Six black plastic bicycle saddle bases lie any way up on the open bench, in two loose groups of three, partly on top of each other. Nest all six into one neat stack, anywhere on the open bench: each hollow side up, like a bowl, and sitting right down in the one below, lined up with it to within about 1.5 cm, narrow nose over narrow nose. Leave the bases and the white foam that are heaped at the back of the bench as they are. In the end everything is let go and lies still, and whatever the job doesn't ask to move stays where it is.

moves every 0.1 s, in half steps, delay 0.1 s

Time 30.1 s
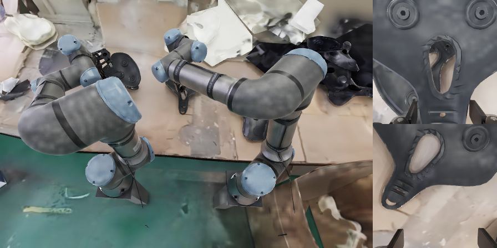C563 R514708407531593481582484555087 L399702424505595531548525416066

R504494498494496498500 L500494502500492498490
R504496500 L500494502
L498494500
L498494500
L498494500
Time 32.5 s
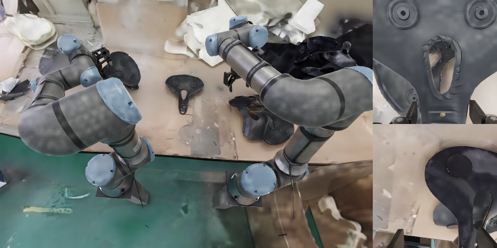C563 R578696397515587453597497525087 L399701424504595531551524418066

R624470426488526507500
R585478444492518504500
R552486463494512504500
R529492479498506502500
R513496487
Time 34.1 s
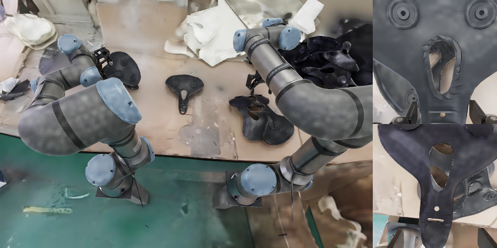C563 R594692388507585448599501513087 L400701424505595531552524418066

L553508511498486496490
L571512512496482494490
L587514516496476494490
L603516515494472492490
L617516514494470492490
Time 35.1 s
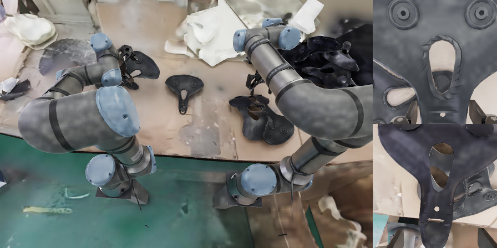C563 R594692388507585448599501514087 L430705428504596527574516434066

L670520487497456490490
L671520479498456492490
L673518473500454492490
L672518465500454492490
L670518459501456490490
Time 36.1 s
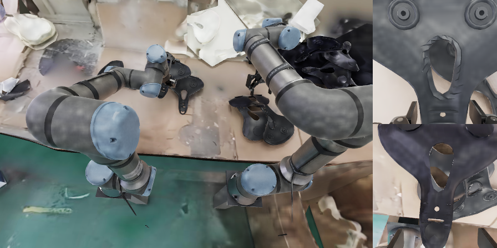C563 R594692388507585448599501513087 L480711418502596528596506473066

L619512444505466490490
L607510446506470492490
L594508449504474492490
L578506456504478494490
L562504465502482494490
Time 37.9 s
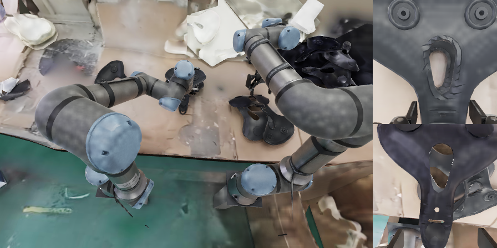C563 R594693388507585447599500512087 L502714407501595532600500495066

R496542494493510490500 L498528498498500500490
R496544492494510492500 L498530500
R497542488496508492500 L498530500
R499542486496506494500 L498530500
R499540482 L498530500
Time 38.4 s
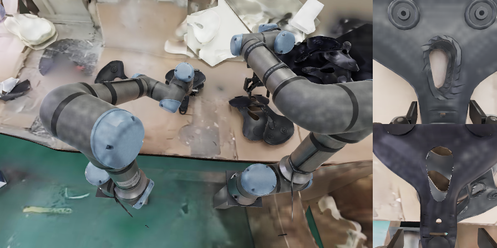C563 R593699387507583445600496507087 L502717407501595531600500495066

R501540480 L496530500
R501538476 L496530500
R503538476 L496530500
R503536476 L498532500
R503532478 L498532500
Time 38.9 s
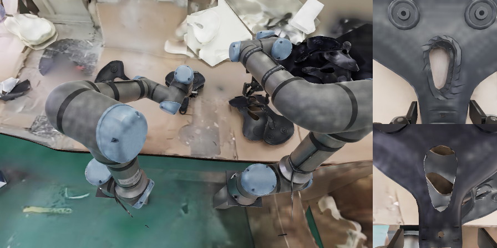C563 R593705384508582444600495506087 L502722407501595531600500495066

R503526482 L498528500
R501518486 L498522500
R501512490 L498516500
R500508494 L498512498
R500504496500500500460 L498508498498500500522
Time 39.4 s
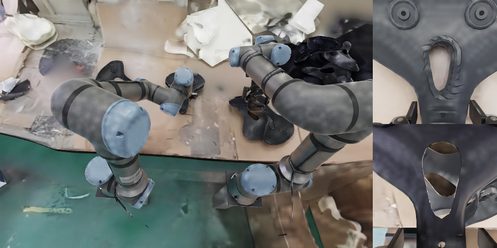C563 R594708382508582444600495506087 L502725407501595531600500495066

R500502498500500500460 L498506498498500500522
R500502498500500500460 L498504498498500500522
L498504498498500500522
R500494500500500500460 L500498496498500500520
R500488500500500500460 L500492494
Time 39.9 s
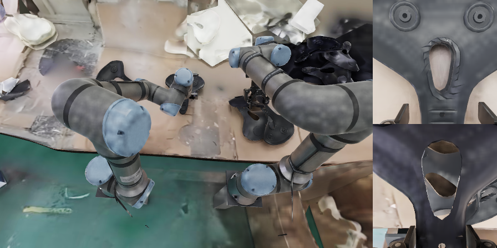C563 R594708381508582444600495506063 L502725407501595530600500495087

R500476500500500500460 L500480492
R500466500500500500460 L499466490
R500458502 L499458488
R500452502 L501452486
R500450502 L501450490493500486500
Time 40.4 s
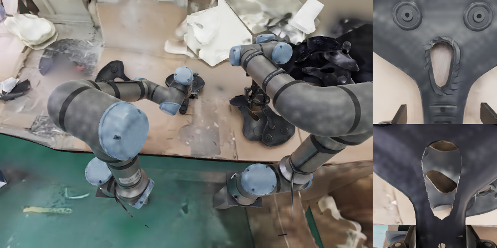C563 R594704381508582444600495506063 L501722406501596530600501495087

R500448502 L500448494485500473500
R494450502507510510490 L498448498478500461500
R488450505511520521490 L496448504473500451500
R480454507516528531490 L496448506475498445500
R473458511520532537490 L496446508477498441500
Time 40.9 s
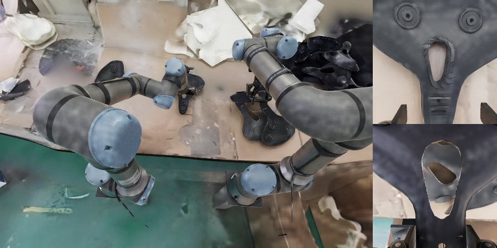C563 R593697381501584446600500501063 L501715405517597520599483496087

R467462514522534541490 L495446510481496439500
R463464516524534543490 L495446510483496437500
R461466516526532543490 L495446510487494437500
R459468516528530543490 L495446510491494434500
R459468518528528543490 L495446512497494434500
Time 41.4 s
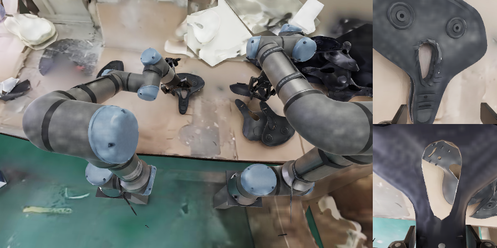C563 R587692383474587458596522485063 L500708407547588511588453501087

R459468518530526543490 L493446512499492432500
R459468518530524543490 L493444512505492432500
R461468518532522542490 L493444512507492432500
R461468516534520540490 L493444512513492431500
R461466516534520540490 L491444512515490433500
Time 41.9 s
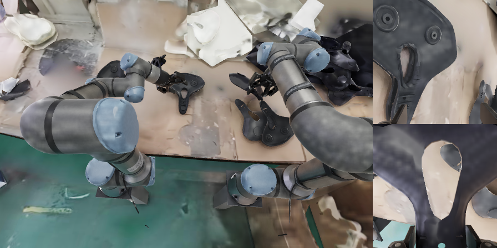C563 R581687386451584477587545479063 L499700408574566514566425504087

R461466516536518540490 L491444512519490433500
R461466516536516540490 L491446512519492435500
R461466516536514538490 L491446512523492435500
R461466516538512538490 L489446513523494437500
R461466516538510538490 L489444511525494437500
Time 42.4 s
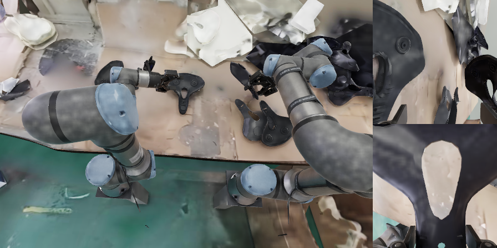C563 R575683388433574496574565482063 L498692411591535522537407498087

R461466516538508538490 L489444511527496437500
R461466516540506538490 L489444511527498437500
R461466516540506536490 L488446509529498436500
R463466516540504536490 L486446509529500438500
R463466514540502536490 L486446509529502438500
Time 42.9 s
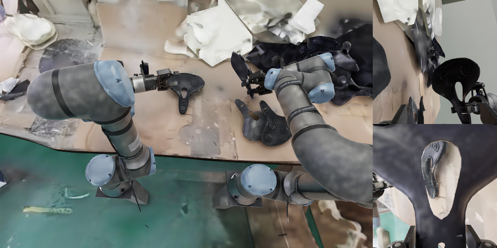C563 R569678391420559513559581494063 L497684412596501526505401485087

R465468514538500532490 L486450509527502443500
R469470512536498530490 L488456507525504445500
R476478509527498523490 L492466504520504457500
R482484507519498517490 L494478502514504467500
R488488505515498513490 L496486500511502475500
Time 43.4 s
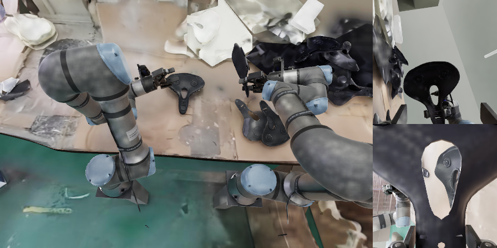C563 R564674392412543522546588509063 L495677414593471523478406473087

R492492502508498508490 L498492500507502484500
R496496502506500506490 L500494498503502490500
hold
hold
hold
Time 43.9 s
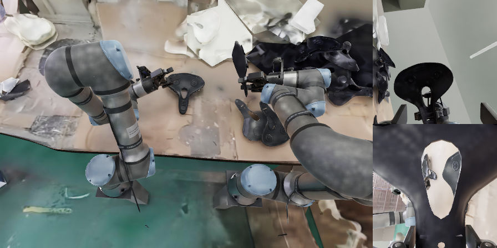C563 R563673392411539523543590513063 L495676414591464522471409471088

hold
hold
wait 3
R481498513500492500490
R428492544500478500490
R350488580500456500490
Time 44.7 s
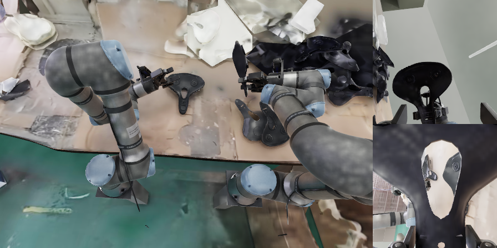C563 R562673393410539522542590513063 L495676414591464521471409471088

R263488606500436500490
R288492589500444500490
R240498581500436500490
R302502552500454500490
R284506541500452500490
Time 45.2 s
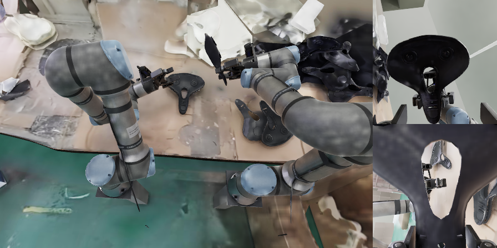C563 R531672407408539495537590524063 L495676414591464521471409471088

R311508526500458500490
R357508515500470500490
R404506507500480500490
R446502503502488500490
R472500501502494500490
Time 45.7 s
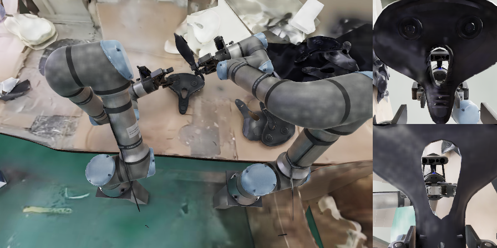C563 R509673410410539480532590530063 L495676414591464522471409471088

R486500501
R494500500
hold
hold
hold
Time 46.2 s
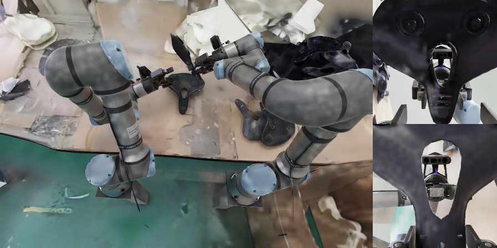C563 R507673410410539479532590531063 L495676414591464522471409471088

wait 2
R490504499 L508494504502500498500
R480508495 L518488507504502498500
R470514492 L528484509
R461518490 L537480510
R461518490 L537482510
R463518490 L536482508
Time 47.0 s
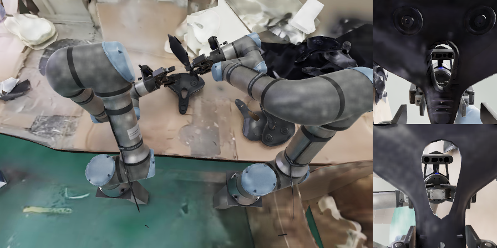C563 R504674409410539479532589532063 L498674415591463521470410470088

R472514491 L528486507
R478512493 L522490505
R486508495 L514492503
R492506496 L510496501
R496504498 L506496502502500500460
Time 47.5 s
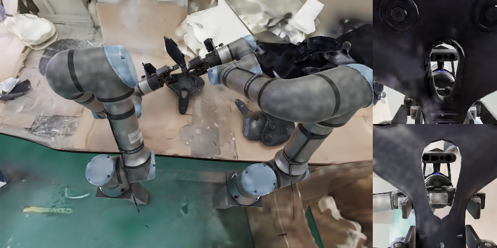C563 R500676409410539479532589532063 L502673416591463520470410470088

R498504498 L504498500502500500460
R498504498 L502498500502500500460
L502498500
L502498500500500500460
L502498500500500500460
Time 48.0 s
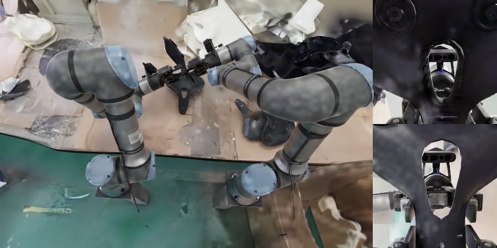C563 R500676408410539479532590531063 L502673416590463520470410469072

R500500500498500500525 L502498500500500500460
R500500500498500500525 L502498500500500500460
R506498500498500500525
R512496501498500500525
R522490505500500500524
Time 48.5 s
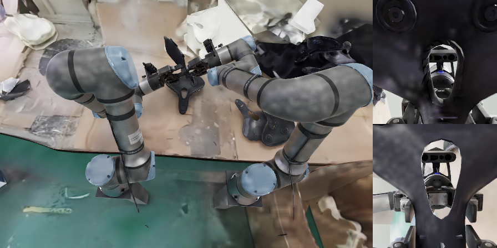C563 R500676408410539479532590530081 L502672416590463520470410469072

R532484508500500500507
R539478510
R543476512
R547480510490508493500 L500512498493502512490
R548484508477516483500 L502526496485502527490
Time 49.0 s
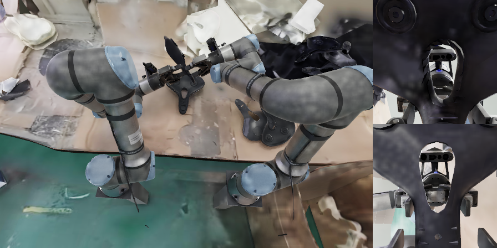C563 R505675409410539479532590530087 L502672416591463520470410469072

R550492501467524476500 L502540492478504539490
R550498497458528470500 L503548490474504549490
R550504493454532468500 L503552488471506554490
R548506492452534466500 L501554488469506556490
R546508492452536466500 L501552488469508558490
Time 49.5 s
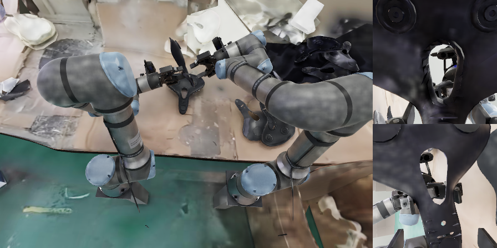C563 R512675409414547482547588507087 L503678414597486521490402481072

R544510490452536466500 L499550488467508558490
R542510490452536466500 L499546490469510558490
R540510490452536466500 L499542490469510558490
R536508492452538466500 L499540490469512560490
R534506494454538466500 L499536490469512560490
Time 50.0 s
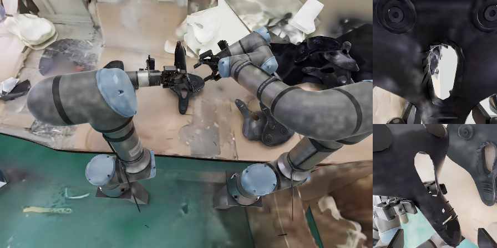C563 R518677408420558484560576476087 L504685413597518516519402497072

R530504494454540466500 L497534490471514562490
R528504495456540466500 L497530490471514562490
R526504495456540466500 L495528490475514561490
R524504495458542466500 L495526490475516561490
R522502495458542464500 L496524492479516563490
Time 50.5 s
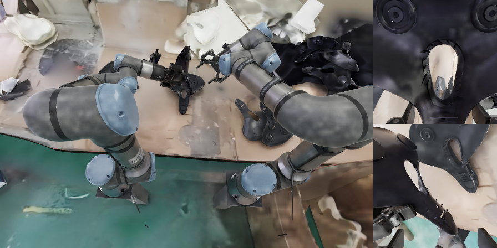C563 R522678407428568485564556447087 L503690411587549504549413508072

R520502495460544464500 L496522492481516563490
R518500495460544464500 L496520494483516565490
R518500497462544464500 L496520494485516565490
R516500497464546464500 L496518496489514567490
R516500497464546464500 L494518496493514566490
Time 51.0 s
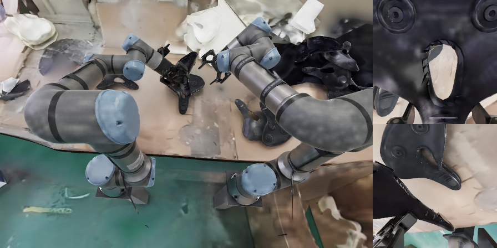C563 R525679406438577485557531424087 L503693410566575491575435510072

R516500497466548464500 L494516496497514566490
R516500497468548466500 L494516498499514564490
R512498497477538473500 L496512498501510550490
R512498497479536475500 L496510500502510546490
R510498497483534477500 L496510500504508544490
